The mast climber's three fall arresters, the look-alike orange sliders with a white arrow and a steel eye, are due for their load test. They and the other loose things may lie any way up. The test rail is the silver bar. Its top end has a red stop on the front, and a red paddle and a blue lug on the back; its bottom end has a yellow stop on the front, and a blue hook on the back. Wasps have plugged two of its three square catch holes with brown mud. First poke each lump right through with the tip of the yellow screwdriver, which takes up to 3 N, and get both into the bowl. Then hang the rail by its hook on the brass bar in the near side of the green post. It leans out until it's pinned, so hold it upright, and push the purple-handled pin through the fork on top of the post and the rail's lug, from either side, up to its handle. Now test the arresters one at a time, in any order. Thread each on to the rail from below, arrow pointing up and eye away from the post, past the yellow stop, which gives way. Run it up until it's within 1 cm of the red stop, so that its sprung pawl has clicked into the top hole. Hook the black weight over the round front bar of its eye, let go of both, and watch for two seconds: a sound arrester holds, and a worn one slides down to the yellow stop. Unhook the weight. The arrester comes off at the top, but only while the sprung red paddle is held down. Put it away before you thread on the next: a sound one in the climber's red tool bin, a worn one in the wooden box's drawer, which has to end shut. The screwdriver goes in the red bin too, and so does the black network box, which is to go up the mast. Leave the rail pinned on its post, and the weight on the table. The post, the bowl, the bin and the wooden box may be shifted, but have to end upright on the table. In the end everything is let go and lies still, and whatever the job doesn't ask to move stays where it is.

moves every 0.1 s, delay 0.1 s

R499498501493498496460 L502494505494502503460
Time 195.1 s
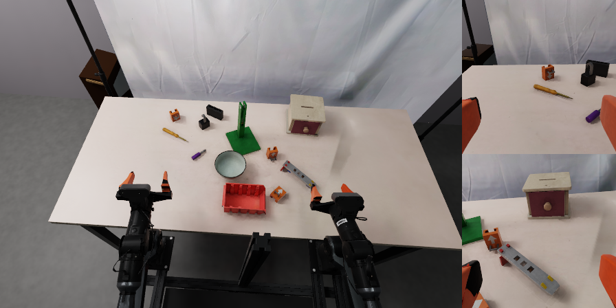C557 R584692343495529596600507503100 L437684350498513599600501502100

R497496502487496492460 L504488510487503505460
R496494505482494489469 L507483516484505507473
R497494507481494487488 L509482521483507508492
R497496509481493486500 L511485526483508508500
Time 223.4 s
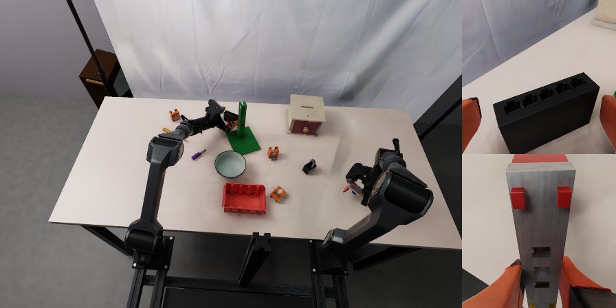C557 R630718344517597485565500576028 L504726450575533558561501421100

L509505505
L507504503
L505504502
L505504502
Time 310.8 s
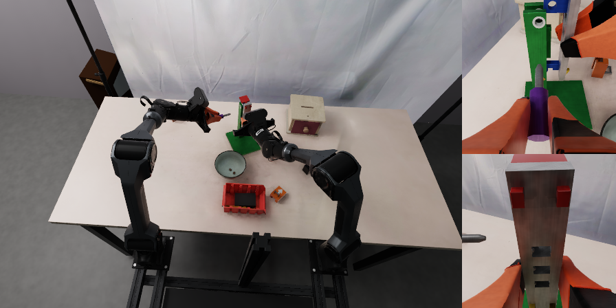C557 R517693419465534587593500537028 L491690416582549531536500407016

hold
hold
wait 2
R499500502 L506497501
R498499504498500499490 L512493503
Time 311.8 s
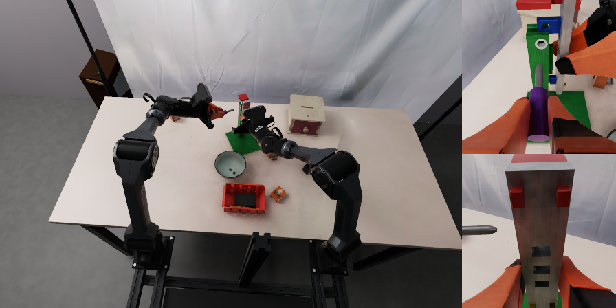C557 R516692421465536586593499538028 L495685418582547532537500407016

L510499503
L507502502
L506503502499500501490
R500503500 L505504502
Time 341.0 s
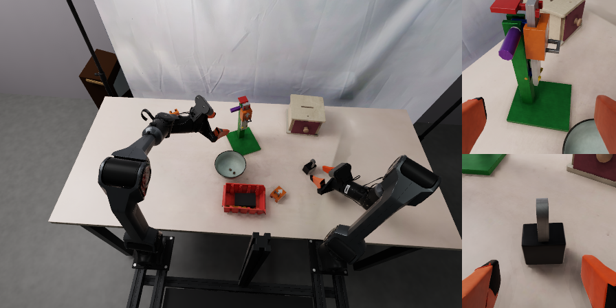C557 R591726376449549571582502557069 L493684403574550545552499415090

R491509516
R492509516500502498500
R495506510
R497506509
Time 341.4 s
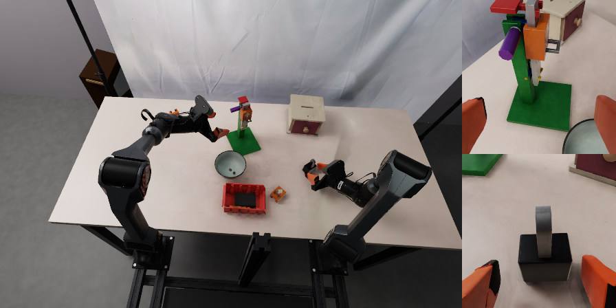C557 R587728381450549571582502557069 L493684403574550545552499415090

R497506508
R497506508
R497505507
R497505507
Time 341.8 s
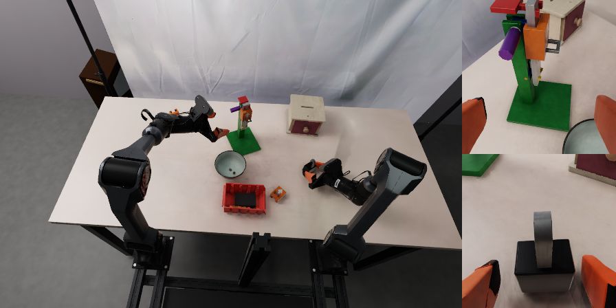C557 R586730383450549571583502556069 L493684403574550545552499415090

R497506507
R498505505
R499504504
R500503504
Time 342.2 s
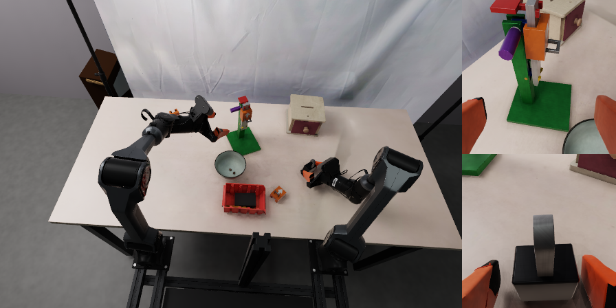C557 R585731385451550571583502556069 L493684403574550545552499415090

R500502503
R500502502
R500501501
R501501501
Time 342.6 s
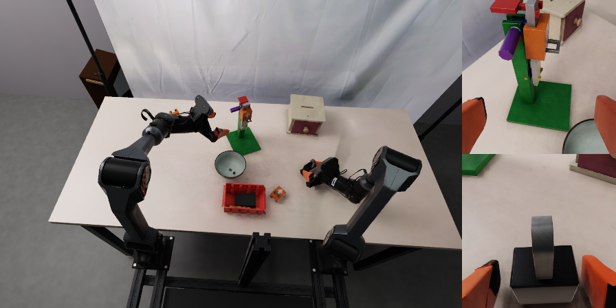C557 R585732385451550571583502556069 L493684403574550545552499415090

R501501501501500498460
R501501501501500499460
R500501500500500499460
R500501500500500500460
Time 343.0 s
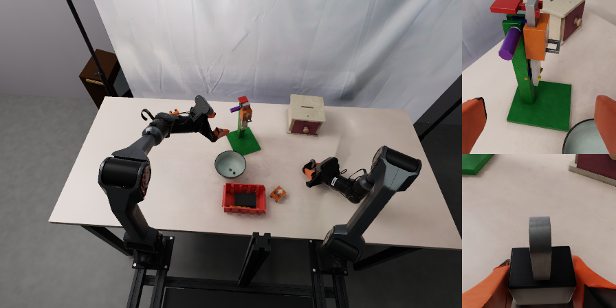C557 R585732385451550572583501556044 L493684403574550545552499415090

R500501500500500500460
R500501500500500500460
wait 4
R500486500
R500471500
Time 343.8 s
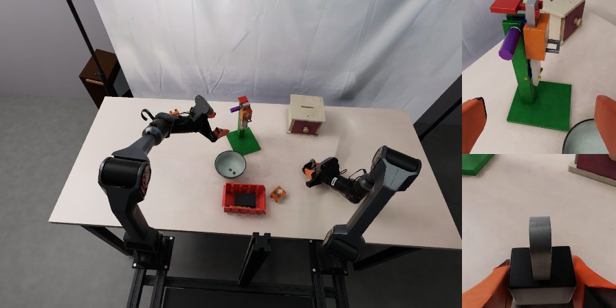C557 R585732386451550572583500556044 L493684403574550545552499415090

R499462511502502497490
R495455522507503496490
R490457534511505495490
R490460543514507495490
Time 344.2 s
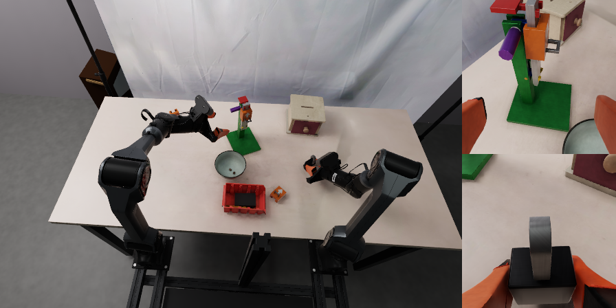C557 R584726388456555571584497555044 L493684403574550545552499415090

R490462547515508494490
R495467535513506496490
R490465533513506497490
R484461534513507498490
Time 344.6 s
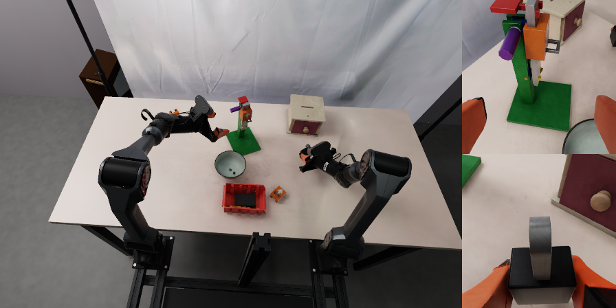C557 R581722398465553577586486549044 L493684403574550545552499415090

R478457539514508498490
R483459532513506499490
R479458527512506501490
R474457524512506502490
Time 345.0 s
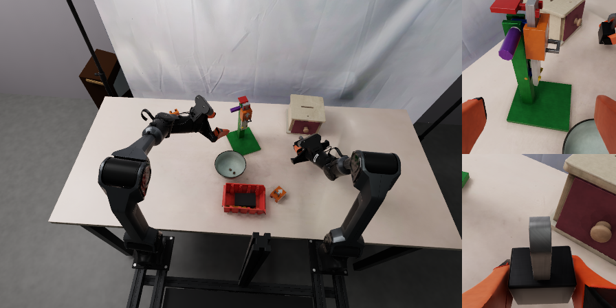C557 R575718406473551581588480542044 L493684403574550545552499415090

R467454526512506503490
R475457522512504503490
R472457517510504505490
R468457513509504506490
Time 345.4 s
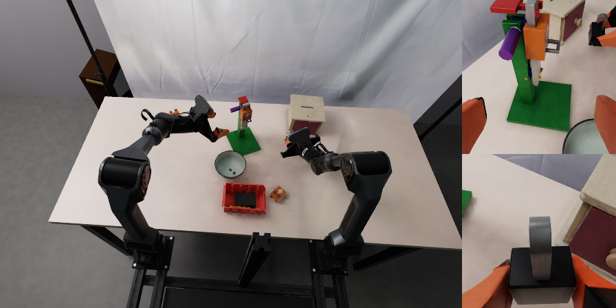C557 R566715410477550584590478538044 L493684403574550545552499415090

R461457512508504507490
R469458512509503506490
R468458509509502507490
R466459505507502509490
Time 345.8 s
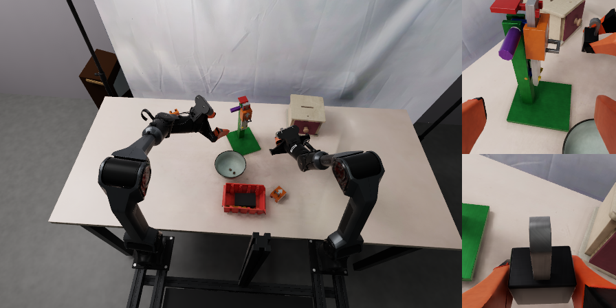C557 R555713411479551583591480535044 L493684403574550545552499415090

R460459503506502510490
R468460504507501508490
R468460502507500509490
R466461499506500510490
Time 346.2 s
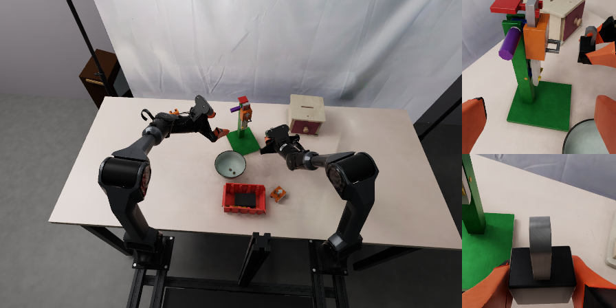C557 R544711409477553582593486535044 L493684403574550545552499415090

R461461496505500511490
R469461499506500509490
R472462500506500509490
R474463501506500509490
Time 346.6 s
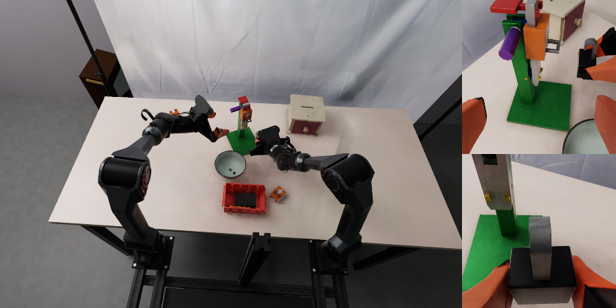C557 R534711405473555579593493536044 L493684403574550545552499415090

R475463502506500509490
R477463503506500508490
R481464508507500507490
R484465513507500507490
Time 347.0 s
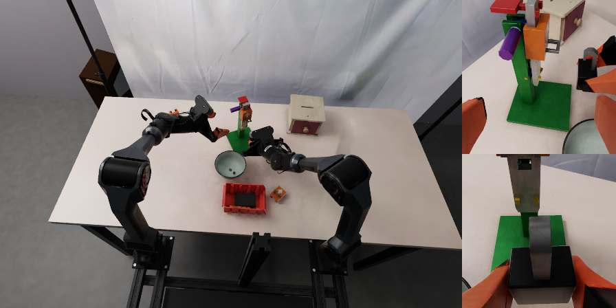C557 R527710402470557577593497538044 L493684403574550545552499415090

R488465516508501506490
R489468516508501506490
R491470514507501505490
R493471514507501505490
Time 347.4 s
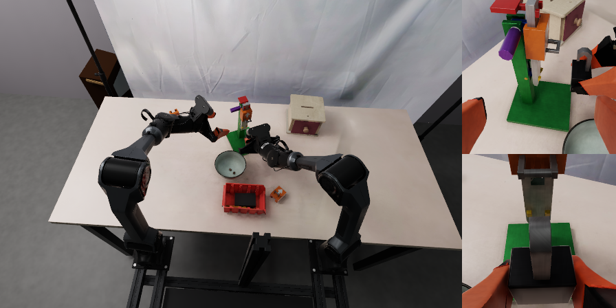C557 R523708404469556577593499538044 L493684403574550545552499415090

R493470515507501504490
R494470516508501504490
R495470515508501504490
R497469513508502505490
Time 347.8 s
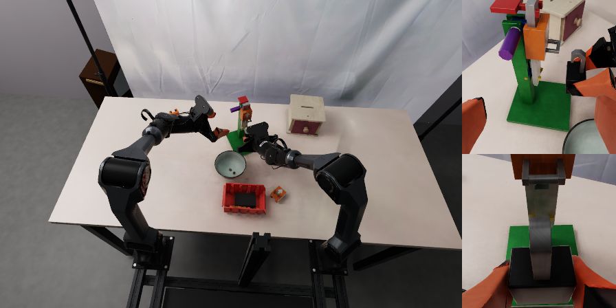C557 R522708406469556576592500538044 L493684403574550545552499415090

R498469511508501504490
R498469511508501504490
R498469511508501505490
R498469511508502505490
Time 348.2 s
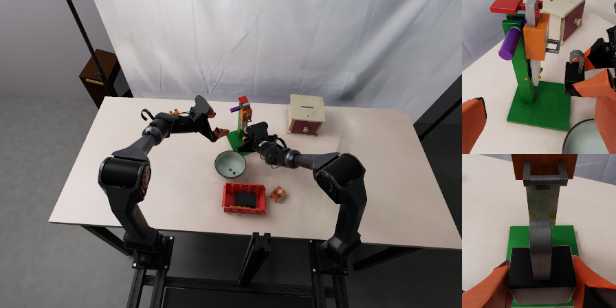C557 R522708406469556576592499538044 L493684403574550545552499415090

R499472510507502504490
R501477508506501503490
R502485506505501502490
R502493503503501501490
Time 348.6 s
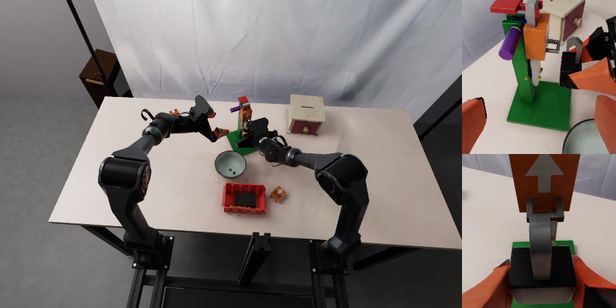C557 R521702408467551579593500538044 L493684403574550545552499415090

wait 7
R499501501
R497501503
R496501506
R495501508
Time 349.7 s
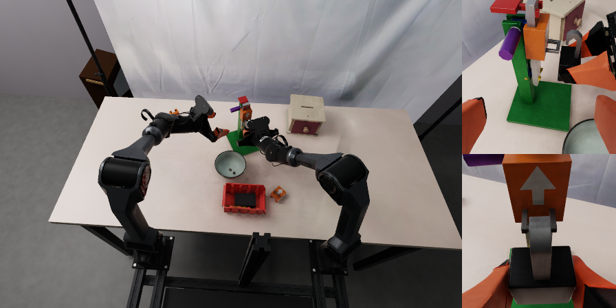C557 R521701410468549581593500537044 L493684403574550545552499415090

R495503510
R495505510
R497506508
R498506506
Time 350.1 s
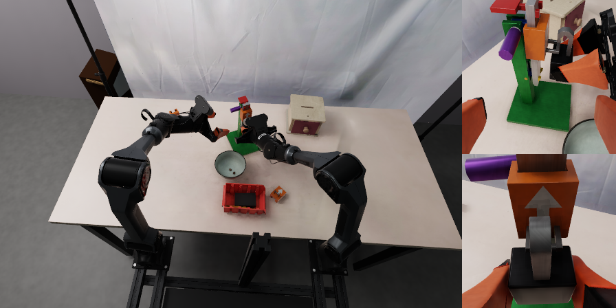C557 R520700412467548582593500537044 L493684403574550545552499415090

R500506504
R500506503
R500509502
R500511502
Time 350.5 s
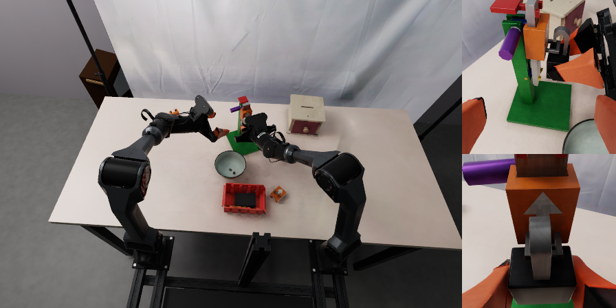C557 R519700413467548582593500537044 L493684403574550545552499415090

R500513502
R500513502
R500511502
R501509502
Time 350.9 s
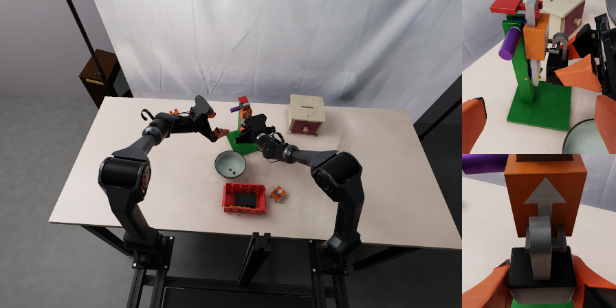C557 R519702413467549581593500538044 L493684403574550545552499415090

R502507502
R502506502
R502506502
R502506501
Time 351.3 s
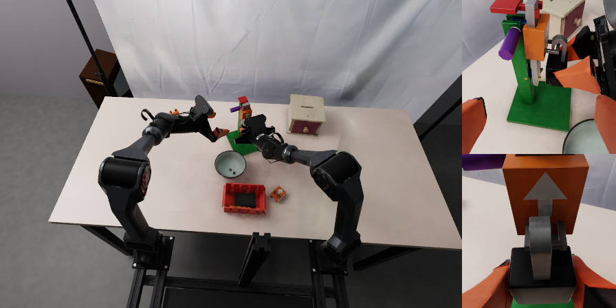C557 R519703413467549581593500538044 L493684403574550545552499415090

R502505501
R502503501
hold
hold
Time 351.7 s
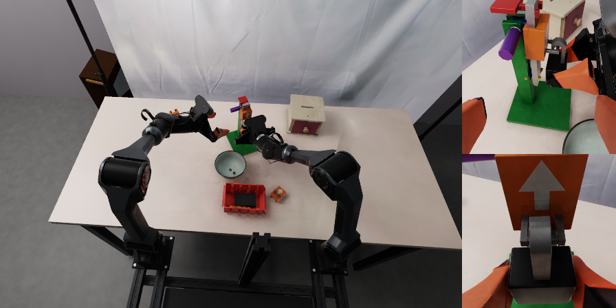C557 R519704414468550581593500537044 L493684403574550545552499415090

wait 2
R499502500
R499503500
R499504499499501501490
R499504499
R499502499
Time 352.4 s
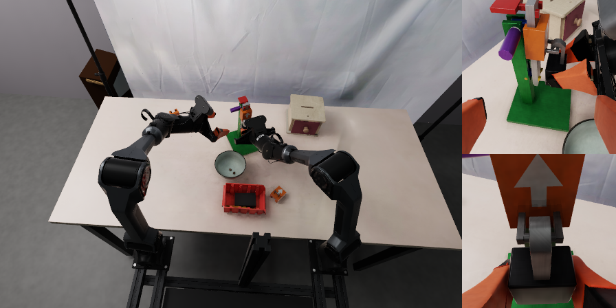C557 R519705414468550581593500537044 L493684403574550545552499415090

R499501499
R499501499
R499501499
R499501499
hold
R499501499500500500528
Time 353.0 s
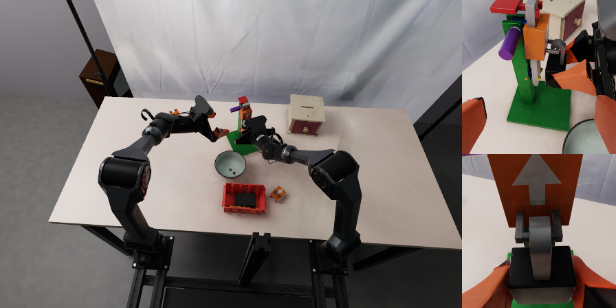C557 R519705414468550581593501536044 L493684403574550545552499415090

R499501499500500500528
R499501499500500500523
R499509495496499499505
R499513494495498498500
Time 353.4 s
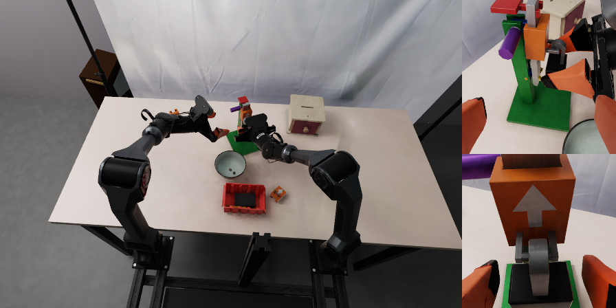C557 R519702415468546583594500535070 L493684403574550545552499415090

R499512494495498498500
R500510495496499499500
R503505491497499499500
R505500487
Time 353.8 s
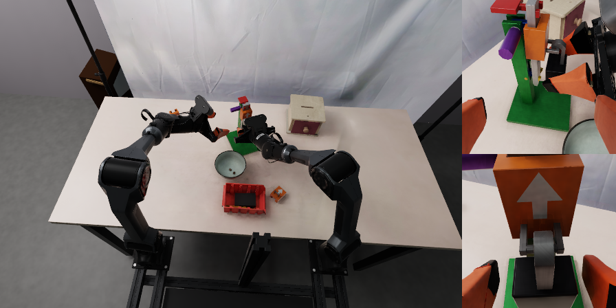C557 R519703414468548582593501536071 L493684403574550545552499415090

R505497486
R505494488
R504495490
R504496491
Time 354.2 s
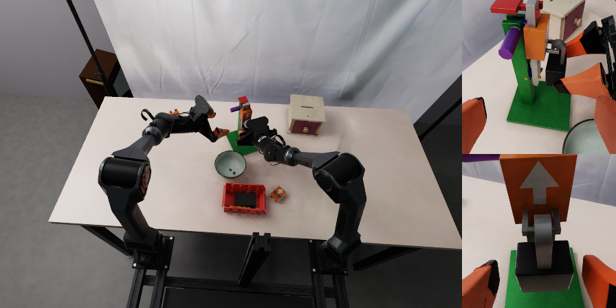C557 R520702410468549581593502536071 L493684403574550545552499415090

R504496492
R504496492
R504496492
R503497495
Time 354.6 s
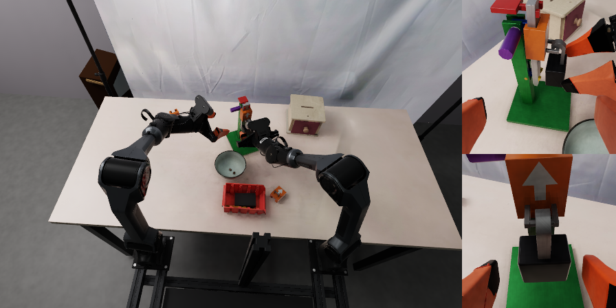C557 R521701408467549581593502537071 L493684403574550545552499415090

R502498497
R501499499
hold
hold
